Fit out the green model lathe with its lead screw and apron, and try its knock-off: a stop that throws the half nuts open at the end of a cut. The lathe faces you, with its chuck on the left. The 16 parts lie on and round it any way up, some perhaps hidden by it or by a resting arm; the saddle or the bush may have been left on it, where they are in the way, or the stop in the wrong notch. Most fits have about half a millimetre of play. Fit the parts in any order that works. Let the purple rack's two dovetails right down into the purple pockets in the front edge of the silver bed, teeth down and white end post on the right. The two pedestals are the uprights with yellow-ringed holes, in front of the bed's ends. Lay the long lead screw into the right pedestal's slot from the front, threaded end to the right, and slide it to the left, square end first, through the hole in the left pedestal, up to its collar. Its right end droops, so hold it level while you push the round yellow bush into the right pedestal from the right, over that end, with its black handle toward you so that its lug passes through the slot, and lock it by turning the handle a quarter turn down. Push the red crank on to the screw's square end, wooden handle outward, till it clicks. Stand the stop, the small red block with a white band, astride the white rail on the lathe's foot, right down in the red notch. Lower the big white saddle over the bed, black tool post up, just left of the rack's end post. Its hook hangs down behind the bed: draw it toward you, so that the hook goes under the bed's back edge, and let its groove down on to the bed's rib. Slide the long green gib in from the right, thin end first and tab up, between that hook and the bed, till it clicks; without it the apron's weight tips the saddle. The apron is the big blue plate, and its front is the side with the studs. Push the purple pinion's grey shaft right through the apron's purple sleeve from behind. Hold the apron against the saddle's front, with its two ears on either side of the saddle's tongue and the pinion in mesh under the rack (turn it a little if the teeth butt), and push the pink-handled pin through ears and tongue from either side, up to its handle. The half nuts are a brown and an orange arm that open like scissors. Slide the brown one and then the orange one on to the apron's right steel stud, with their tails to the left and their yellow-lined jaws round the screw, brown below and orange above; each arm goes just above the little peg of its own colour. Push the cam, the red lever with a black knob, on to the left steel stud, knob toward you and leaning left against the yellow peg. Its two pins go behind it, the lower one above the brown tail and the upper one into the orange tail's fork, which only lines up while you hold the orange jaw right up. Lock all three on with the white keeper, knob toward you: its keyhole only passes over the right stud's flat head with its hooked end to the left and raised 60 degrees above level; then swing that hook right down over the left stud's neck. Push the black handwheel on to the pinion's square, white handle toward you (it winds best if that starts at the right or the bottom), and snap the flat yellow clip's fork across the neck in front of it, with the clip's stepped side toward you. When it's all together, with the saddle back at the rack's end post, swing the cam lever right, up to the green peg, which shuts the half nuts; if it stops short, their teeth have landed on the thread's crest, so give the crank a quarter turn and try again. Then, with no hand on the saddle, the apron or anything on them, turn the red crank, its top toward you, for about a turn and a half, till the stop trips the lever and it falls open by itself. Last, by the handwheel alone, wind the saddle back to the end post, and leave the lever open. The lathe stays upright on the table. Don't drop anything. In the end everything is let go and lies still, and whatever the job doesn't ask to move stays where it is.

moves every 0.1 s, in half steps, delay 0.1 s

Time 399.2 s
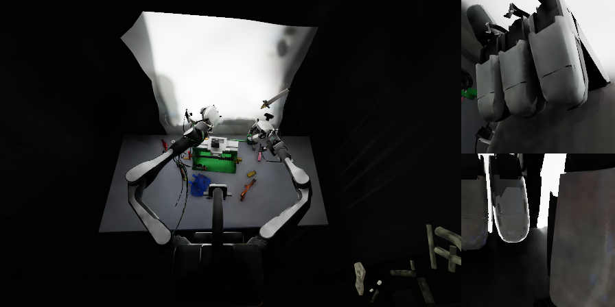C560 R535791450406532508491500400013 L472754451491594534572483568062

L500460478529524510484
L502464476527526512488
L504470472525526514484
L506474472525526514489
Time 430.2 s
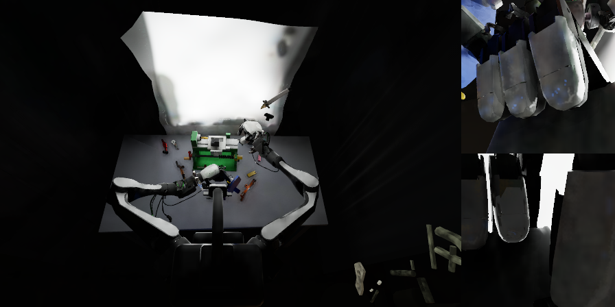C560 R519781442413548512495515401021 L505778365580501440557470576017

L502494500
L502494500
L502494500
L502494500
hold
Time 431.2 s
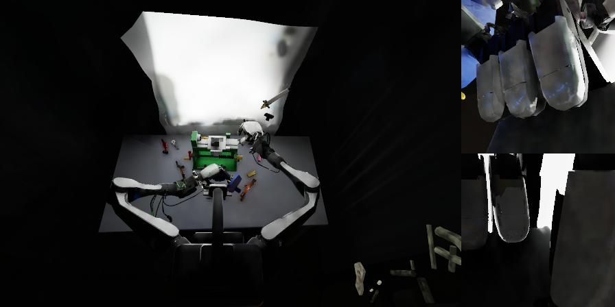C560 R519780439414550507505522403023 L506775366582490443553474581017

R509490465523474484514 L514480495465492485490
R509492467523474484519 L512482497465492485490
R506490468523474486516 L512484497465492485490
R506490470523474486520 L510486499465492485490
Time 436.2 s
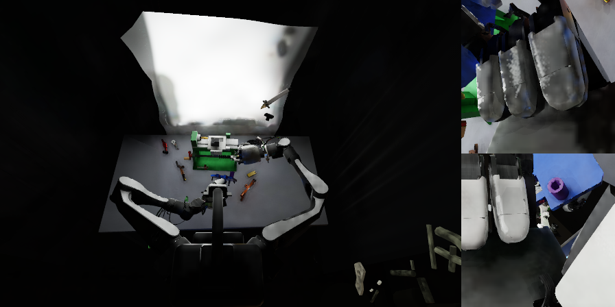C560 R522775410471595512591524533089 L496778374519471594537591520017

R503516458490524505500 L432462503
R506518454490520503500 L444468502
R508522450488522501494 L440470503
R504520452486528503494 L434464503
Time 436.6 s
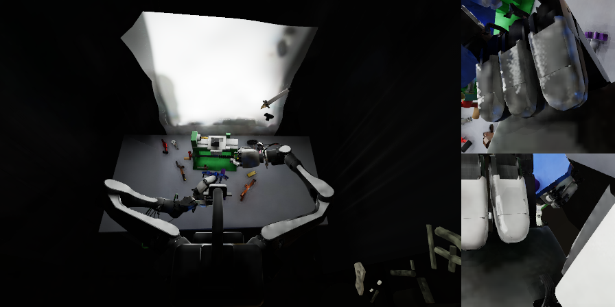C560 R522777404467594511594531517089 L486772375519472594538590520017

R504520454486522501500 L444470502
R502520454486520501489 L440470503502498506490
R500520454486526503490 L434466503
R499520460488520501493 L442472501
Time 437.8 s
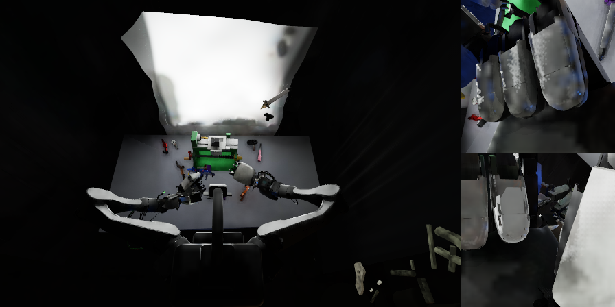C560 R520790383461592506577536448048 L471764375519472594536591520017

R458534449477530510483
R454532452477528512489
R449532458479528512489
R447532462481530513494
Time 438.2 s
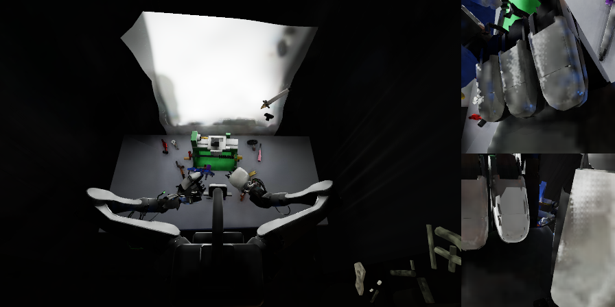C560 R514797377457590504560531427031 L471764375518472594536591520017

R443534465481530513500
R440534471481530513500
R438536475481532513500
R435536479481532513500
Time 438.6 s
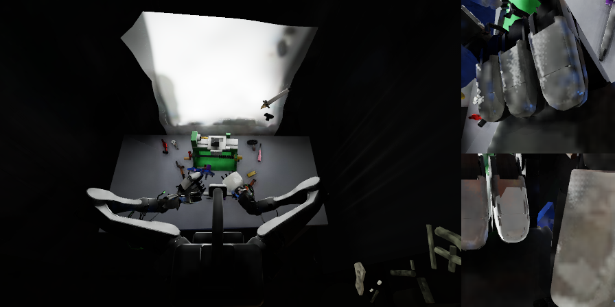C560 R506804372453588503539524411028 L471764375518472594536591520017

R433536481483530511500
R441532487487526509500
R451526490489520507500
R460522493492516505500
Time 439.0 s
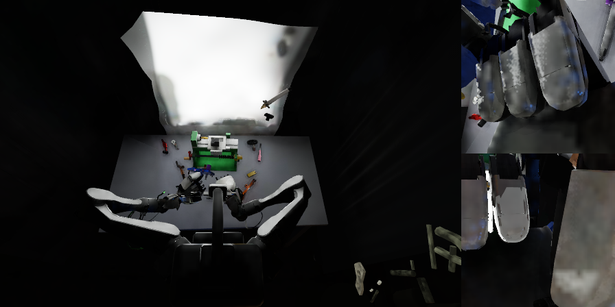C560 R496811369448586503519515403028 L471764375518472594536591520017

R468516498494512504500
R476514500496510504500
R480512498496508504500
R484510499496508502500
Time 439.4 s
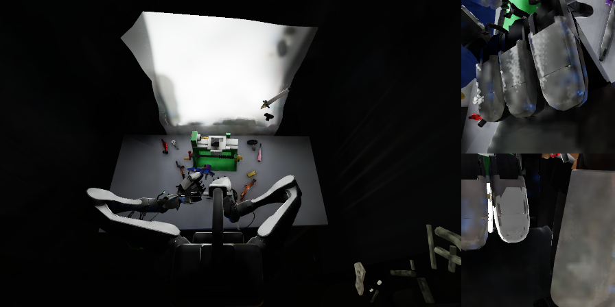C560 R492813369447585504512512401028 L471764375518472594536591520017

R484508499498508502500
R484508499498506502500
R486510499496506502500
R488506499498506502500
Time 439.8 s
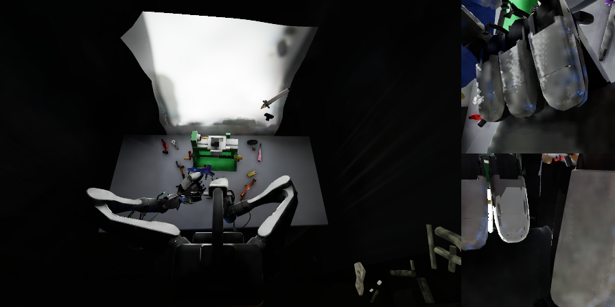C560 R489815369446584504507509401028 L471764375518472594536591520017

R494502502
hold
hold
hold
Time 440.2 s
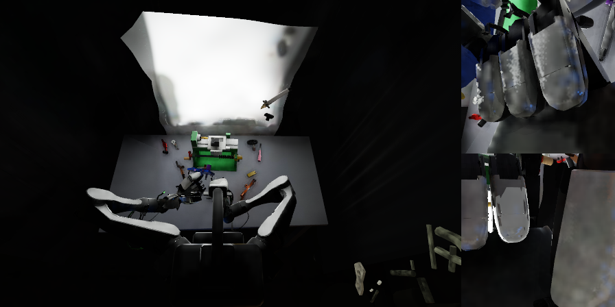C560 R488815369446584505505509401028 L471764375518472594536591520017

R510518501
R516530501
R522536500498498498500
R514522499
R512516503
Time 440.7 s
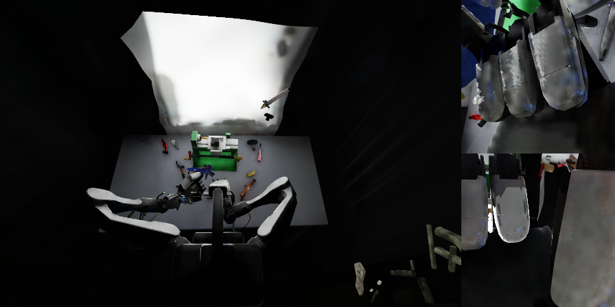C560 R491820369446584505505509401028 L471764375518472594536591520017

R510516503
R512518501
R512518501
R510516501
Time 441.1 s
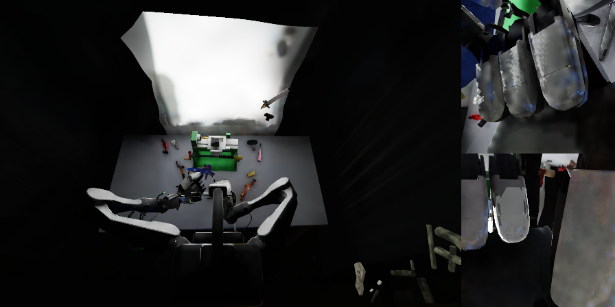C560 R492823369445584505505509401028 L471764375518472594536591520017

R510516501
R510516501
R510512501
R508512501
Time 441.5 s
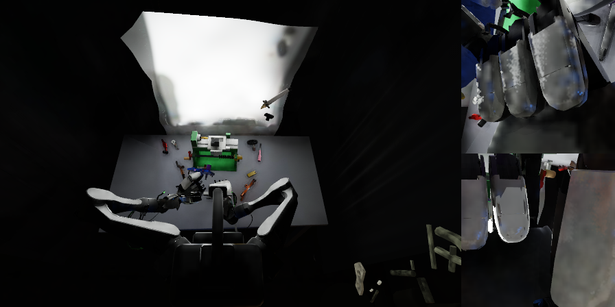C560 R492823370444583506506511401028 L471764375518472594536591520017

R508512501
R510512501
R510512501
R508512501
R508512499
R508512501
R510512501
R510512501
R508512501
R508512501
R510512501
R510512501
R508512499498500496474
R508512501498500496474
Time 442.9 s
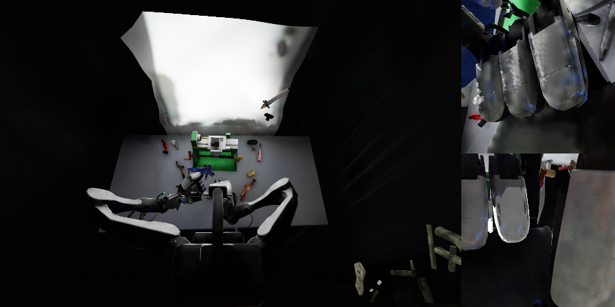C560 R492824369444583505506510401017 L471764375518472594536591520017

R510510501498500498486
R508504501498500498495
R506504500498502498495
R506504500500502498495
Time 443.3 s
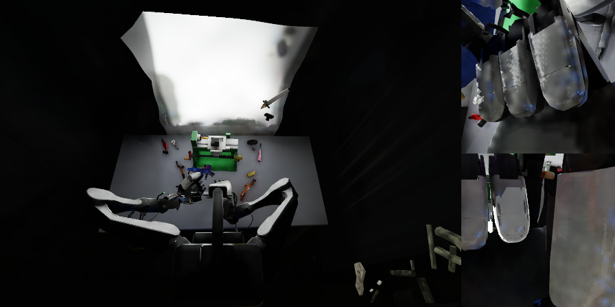C560 R492824370444583505506510401009 L471764375518472594536591520017

R506504498
R504504498
R504504498
R504504498
R504504498
R502504498
R502502498
R504502500
R504502500
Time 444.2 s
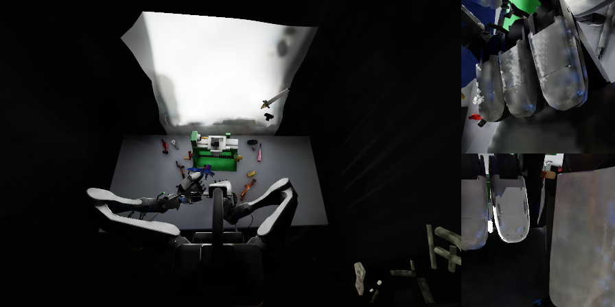C560 R492824370444583506506511401009 L471764375518472594536591520017

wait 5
R502476498
R500450498
R477438514503490508495
R449432534510480521495
R438442553512472525495
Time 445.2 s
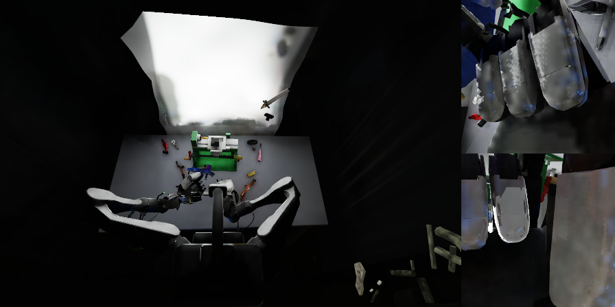C560 R493820372446584503509509401009 L471764375518472594536591520017

R443458562510468523495
R458470551509476517495
R473470558509474513495
R471466566507464515495
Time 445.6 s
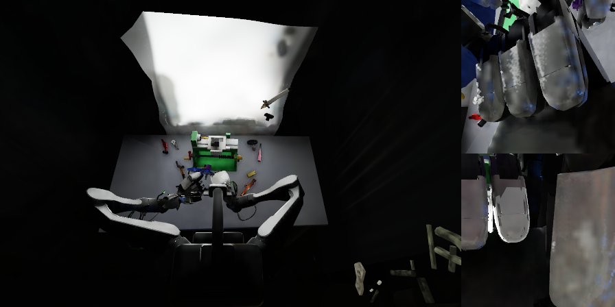C560 R487817381437578494525512404009 L471764375518472594536591520017

R489468569506458504495
R509472565504460494495
R515474543503462488495
R512472527505462486495
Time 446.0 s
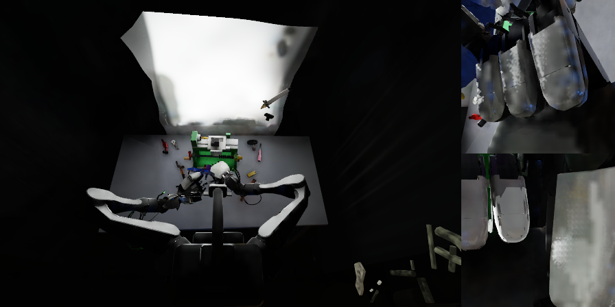C560 R488814392443579478549511413009 L471764375518472594536591520017

R507470513507462485495
R508472507510462481495
R510472503510464479495
R514472503510466479495
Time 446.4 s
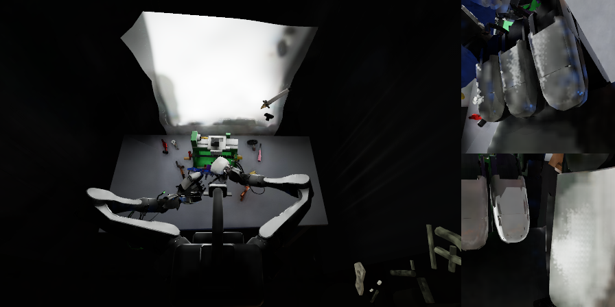C560 R493812394462587470569505428009 L471764375518472594536591520017

R520472504510468481495
R524474504510468479495
R528474506508468475495
R531474508506468474495
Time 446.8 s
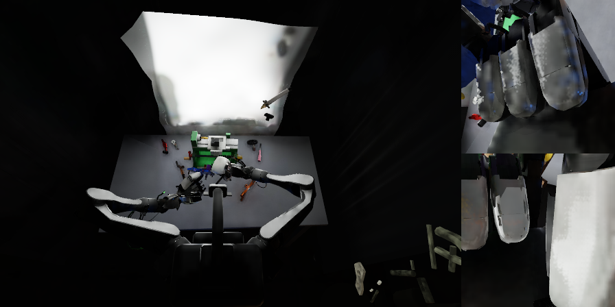C560 R500809394484593467583495444009 L471764375518472594536591520017

R535474513506470472495
R539474513504474472495
R533472517500476470495
R525468520496476470495
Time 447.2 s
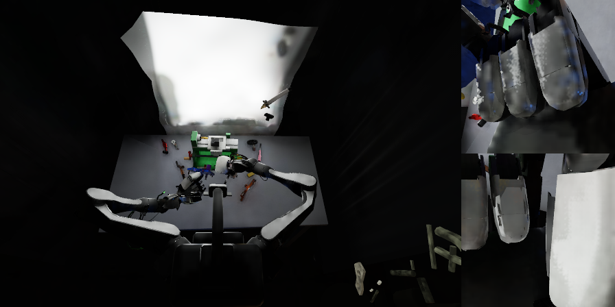C560 R509807396509594466588477459009 L471764375518472594536591520017

R500456526492480469495
R474446530486484469495
R451424530484490469495
R440406527485496467495
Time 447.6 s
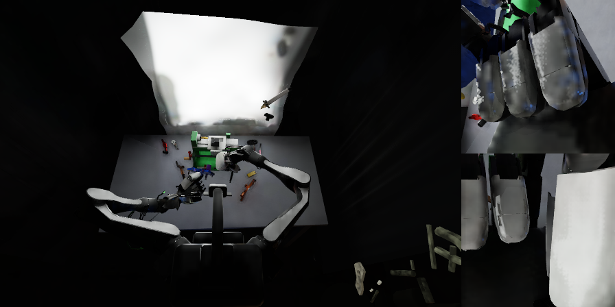C560 R510799401532584457583453471009 L471764375518472594536591520017

R440388521489500467495
R445380514491502467495
R452374504494506469495
R458372499498510470495
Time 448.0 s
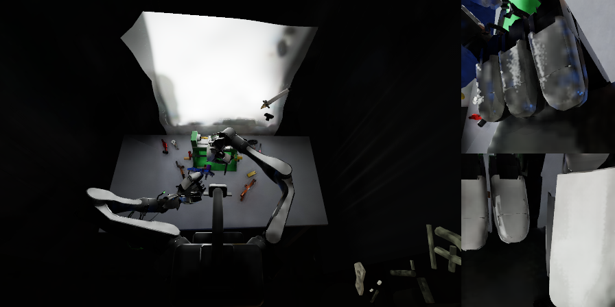C560 R502779402547570447570434474009 L471764375518472594536591520017

R461370491500510474495
R461372485502512476495
R464372477504514476495
R466372471504514478495
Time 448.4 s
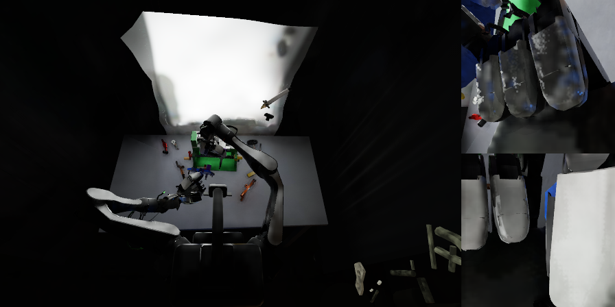C560 R496757399553560440555422471009 L471764375518472594536591520017

R475416482505508486495
R486460495506502494495
R498484502506502498495
R502488504506502498495
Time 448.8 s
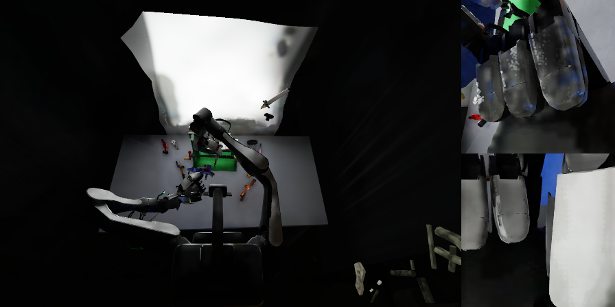C560 R493748396554557438551419470009 L471764375518472594536591520017

R502486504508502499495
R500486504508502499495
R498490502
R498492502
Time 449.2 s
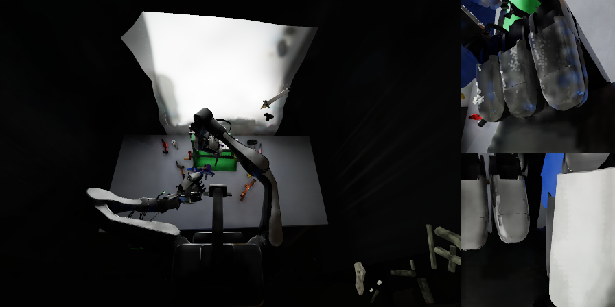C560 R493747397553558438550419468009 L471764375518472594536591520017

R500496502
R500498500
hold
hold
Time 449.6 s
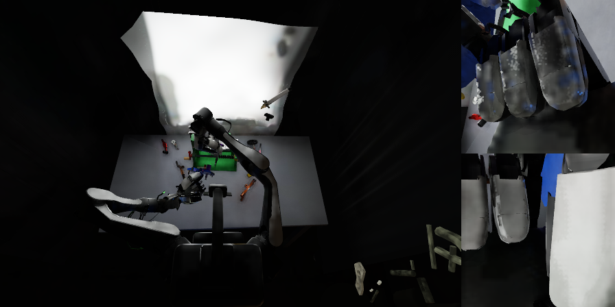C560 R493747397554558439550420467009 L471764375518472594536591520017

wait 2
R493480508503494514495
R487462515506488529495
R486458519507488537495
R490468519507490537495
